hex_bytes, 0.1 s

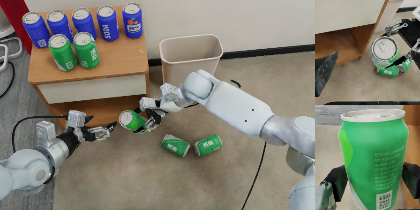R -88 918 462, -75 65 -12, -20 -6 98, 65. L -172 807 423, 48 50 72, 88 -30 -37, 95. Camera 1193, 0 86 51, 100 0 0

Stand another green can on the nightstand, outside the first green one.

8367FA80C7FA82E831C3F7E481580F7E68118030D5
